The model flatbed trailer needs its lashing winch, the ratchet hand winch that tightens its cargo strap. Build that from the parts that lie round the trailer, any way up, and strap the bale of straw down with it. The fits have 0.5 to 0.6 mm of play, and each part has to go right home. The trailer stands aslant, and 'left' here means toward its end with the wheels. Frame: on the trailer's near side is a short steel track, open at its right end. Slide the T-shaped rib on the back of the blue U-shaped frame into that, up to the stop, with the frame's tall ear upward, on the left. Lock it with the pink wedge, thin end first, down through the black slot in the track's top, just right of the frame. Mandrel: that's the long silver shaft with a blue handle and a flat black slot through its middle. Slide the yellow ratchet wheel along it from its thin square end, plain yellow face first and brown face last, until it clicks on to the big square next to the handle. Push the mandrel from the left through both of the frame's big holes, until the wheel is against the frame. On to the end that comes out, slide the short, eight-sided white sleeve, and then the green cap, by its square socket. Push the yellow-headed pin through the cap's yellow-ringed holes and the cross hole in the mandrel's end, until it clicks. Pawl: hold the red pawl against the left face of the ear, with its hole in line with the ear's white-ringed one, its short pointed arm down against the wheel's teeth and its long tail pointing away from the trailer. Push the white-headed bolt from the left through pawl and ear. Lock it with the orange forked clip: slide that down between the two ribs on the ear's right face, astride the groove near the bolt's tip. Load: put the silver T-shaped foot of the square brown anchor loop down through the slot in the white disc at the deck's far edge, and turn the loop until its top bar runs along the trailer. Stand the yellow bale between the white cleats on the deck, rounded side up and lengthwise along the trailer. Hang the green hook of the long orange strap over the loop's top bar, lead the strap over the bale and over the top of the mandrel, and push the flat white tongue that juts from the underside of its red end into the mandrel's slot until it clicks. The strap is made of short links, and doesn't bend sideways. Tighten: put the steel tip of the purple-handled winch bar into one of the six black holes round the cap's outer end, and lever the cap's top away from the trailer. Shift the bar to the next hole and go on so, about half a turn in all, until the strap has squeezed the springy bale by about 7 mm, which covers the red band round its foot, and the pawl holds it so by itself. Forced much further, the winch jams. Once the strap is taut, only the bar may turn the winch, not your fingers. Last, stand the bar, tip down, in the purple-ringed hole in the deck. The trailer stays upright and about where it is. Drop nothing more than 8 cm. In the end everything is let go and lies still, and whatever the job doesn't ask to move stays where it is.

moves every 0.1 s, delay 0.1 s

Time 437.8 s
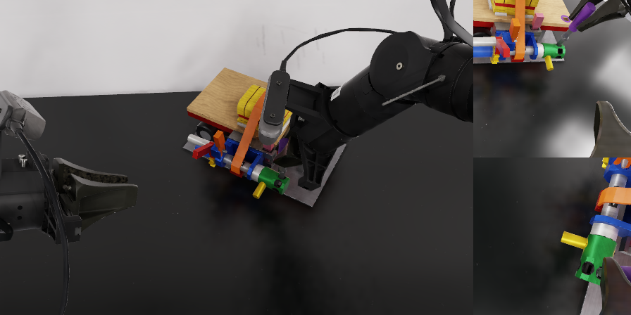C551 R514609339455586524521484596015 L471587311577550540560464429022

R500502500
R499500497
R498497495501500499490
R497495493
R498494492501501498490
R498496493
R499499496
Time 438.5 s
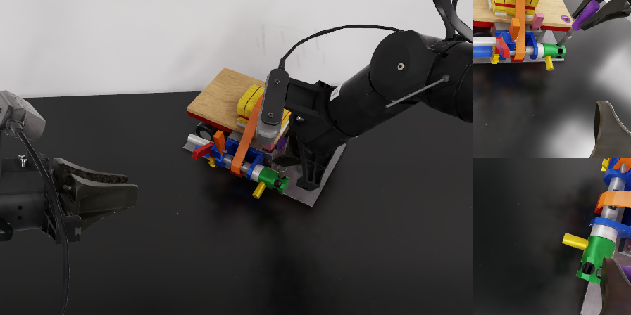C551 R513606337456586526521482596015 L471587311577550540560464429022

R500501497
R500502498
R500502498
R500502498
R500501498
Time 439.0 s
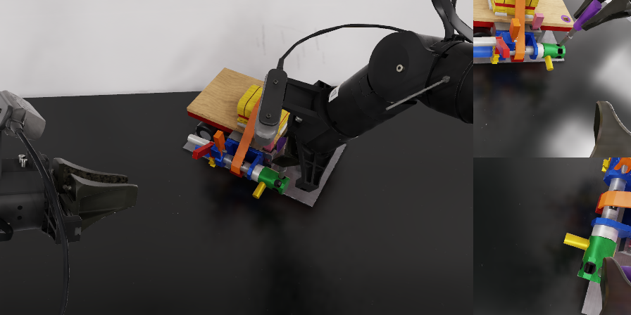C551 R513607337456586526521482596015 L471587311577550540560464429022

hold
hold
hold
R500501500
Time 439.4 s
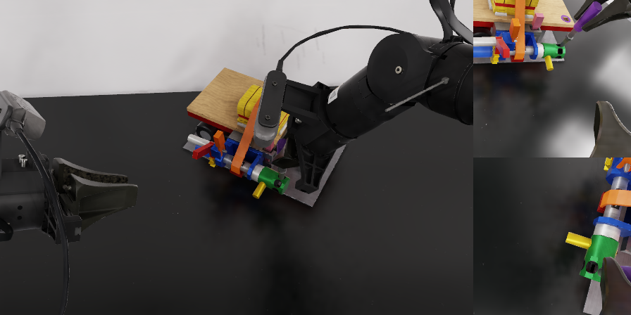C551 R513607337457586526521482596014 L471587311577550540560464429022

R500503500
R500504500
R500504500
R500506501
R500507502
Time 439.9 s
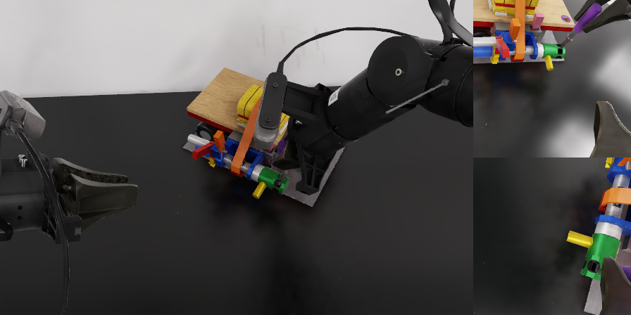C551 R514607336457586526522482596015 L471587311577550540560464429022

R500510502
R500513502
R500500500
R500500500500500500490
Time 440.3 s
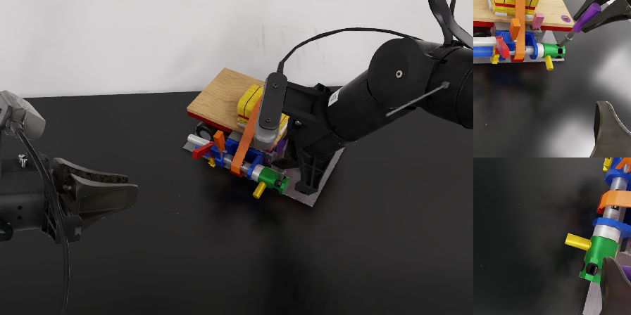C551 R513607337456585527522481596015 L471587311577550540560464429022

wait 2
R500500499498500499490
R499499499496499499490
R499499499497499499490
hold
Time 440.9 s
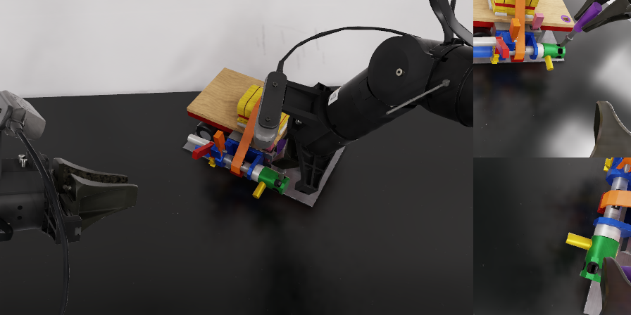C551 R513606336456586526521482596014 L471587311577550540560464429022

hold
R499502501
R499502501
hold
hold
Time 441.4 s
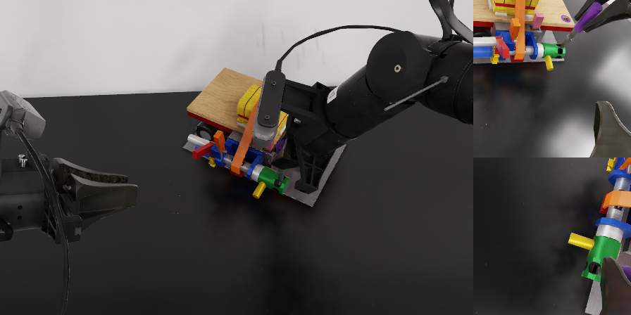C551 R513607336456587525521483596014 L471587311577550540560464429022

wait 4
R499501501
R499503501
R499504501
R500505502
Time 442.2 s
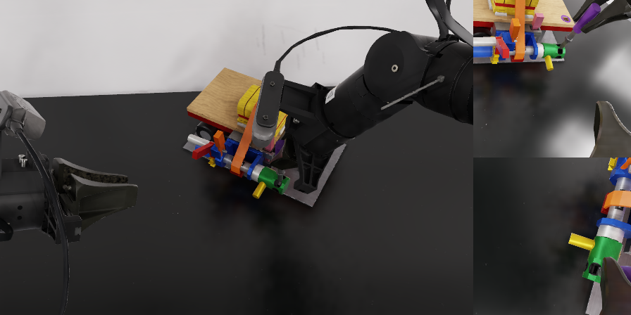C551 R513607336456587524521483596014 L471587311577550540560464429022

R501507502
R501509503
R502512503
R503512503
R503515503
R504518503
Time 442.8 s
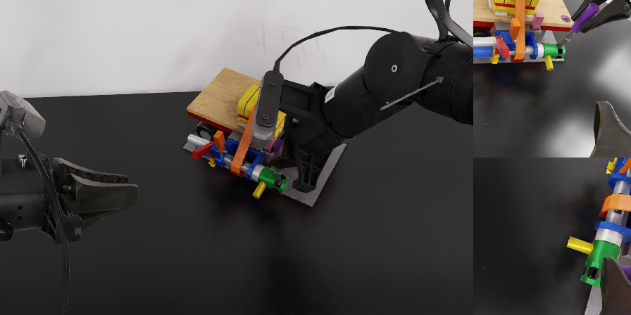C551 R512607337455586525520483596015 L471587311577550540560464429022

R500500500500500500490
R500500500
hold
R501502500
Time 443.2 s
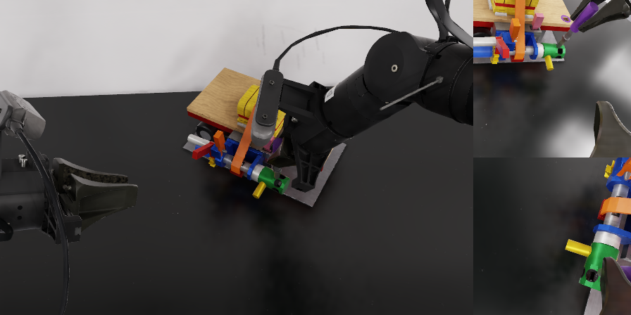C551 R512607337455586525520482596015 L471587311577550540560464429022

R501502500
R501502499
R503501499
R504500498499501499490
R506499498498501498490
R507498498498501498490
R506498498
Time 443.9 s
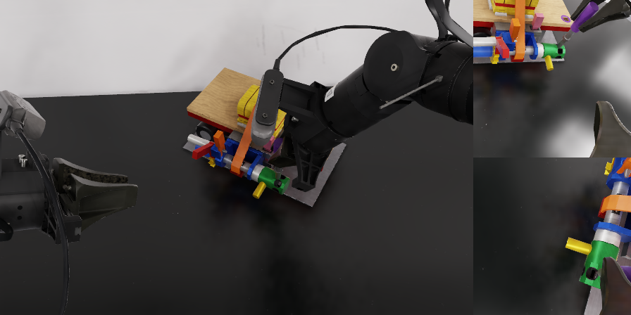C551 R513607337456587524521484596014 L471587311577550540560464429022

R505498499
R504498500
R504498500
R503498500
R503498500
R503498500
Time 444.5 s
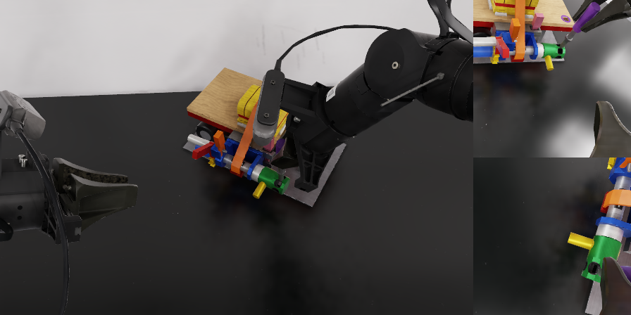C551 R513607337457587524521484597014 L471587311577550540560464429022

R502498500
hold
hold
hold
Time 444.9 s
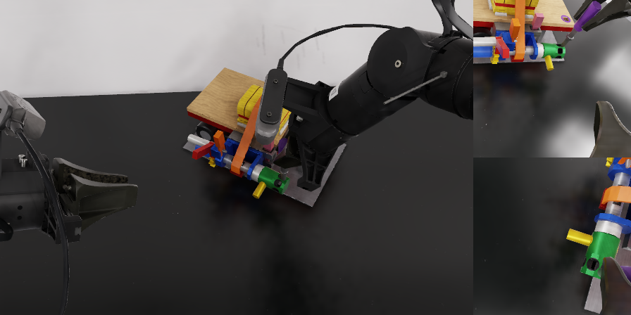C551 R514607337457587524521484597015 L471587311577550540560464429022

hold
R499501500
R499502501
R498504501
R497506501
R497509501
R496511502
R496511502
R500500500
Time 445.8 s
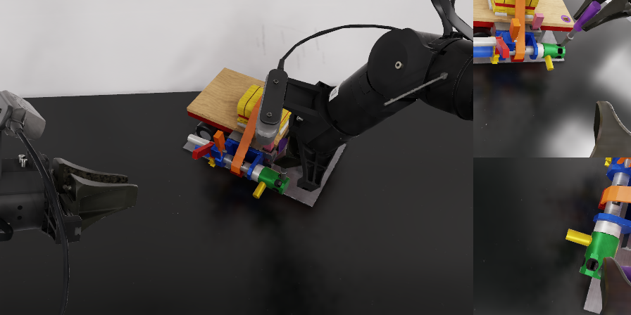C551 R514607337457587525522484596015 L471587311577550540560464429022

R500500500
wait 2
R498499499
R497496499499500498490
R497492500497502498490
R496488501495503498490
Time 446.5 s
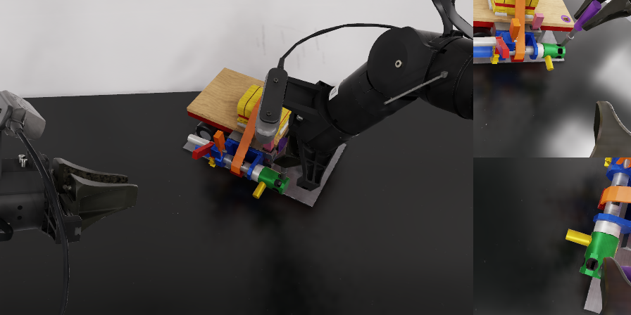C551 R515606337458588524522484596015 L471587311577550540560464429022

R498491505491507502490
R500495509488511506490
R503500511485514508490
R504502513484517510490
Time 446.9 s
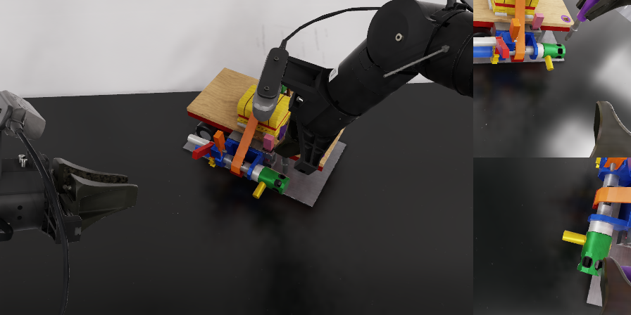C551 R515603339458589519532495595015 L471587311577550540560464429022

R504502513483517510490
R503502513483517510490
R503503513483516509490
R503503513482516508490
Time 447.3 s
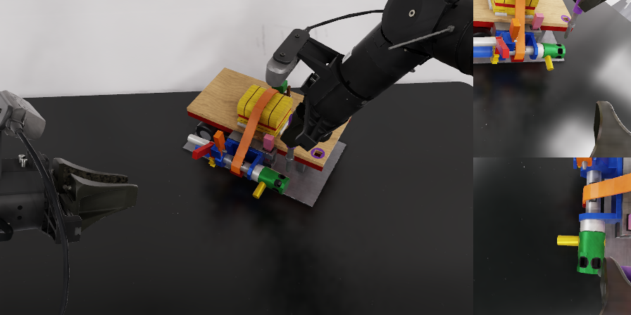C551 R518603343452587512549515586015 L471587311577550540560464429022

R503504512483515507490
R502504510484513506490
R501504507488510505490
R499504504492506504490
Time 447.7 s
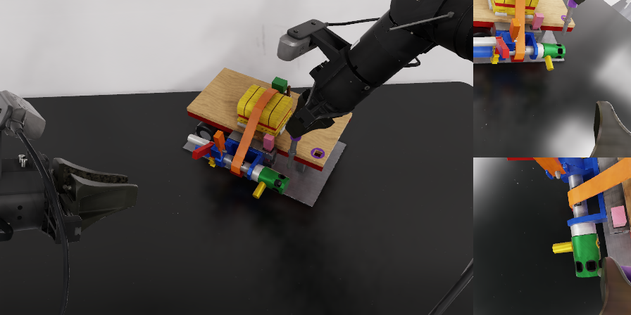C551 R520604347449586506561531573014 L471587311577550540560464429022

R497505502496504503490
R496506500498503503490
R496508499499502503490
R497509498500502503490
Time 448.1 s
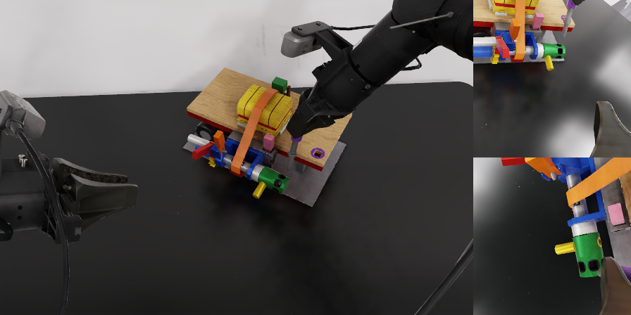C551 R520606346448585504563535570014 L471587311577550540560464429022

R497506500501501503490
R497502502502501502490
R497499503
R497498503
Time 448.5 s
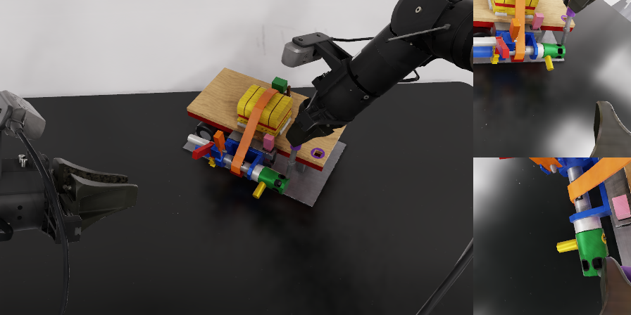C551 R520608346447585504563536569014 L471587311577550540560464429022

R497498502
R497498502
R498499501
R498499500
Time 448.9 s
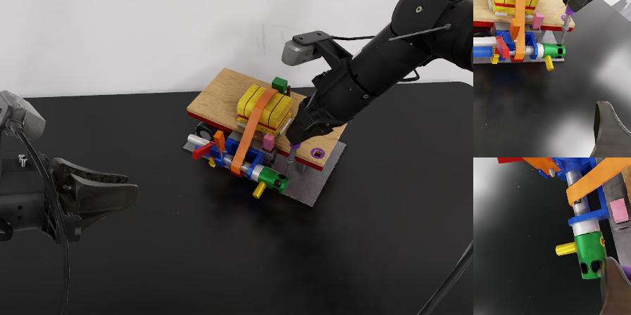C551 R520608346446584506563536569014 L471587311577550540560464429022

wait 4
R498500499
R497501499
R497501499
R497501500
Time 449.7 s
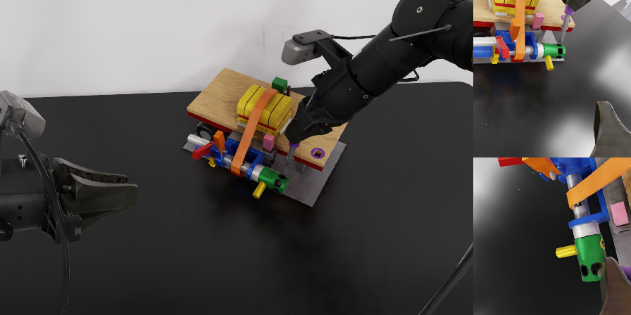C551 R519608347446584506563535569014 L471587311577550540560464429022

hold
hold
hold
hold
